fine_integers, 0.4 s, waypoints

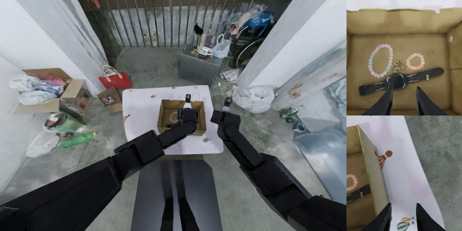R 494 -237 182, 51 -16 -85, -31 -95 -1, 29. L 527 -50 171, 55 -4 -83, -7 -100 0, 28. Base. Camera 218 25 688, 50 0 -87, 1 -100 0
49427,-23699,18163,29059,-4715,8411,2948,52676,-4980,17089,29856,-1019,9020,2782,0,0,0

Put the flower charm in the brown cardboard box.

49443,-23707,18171,29061,-4717,8407,3038,52727,-4780,17345,29825,-1064,9216,2854,0,0,-6
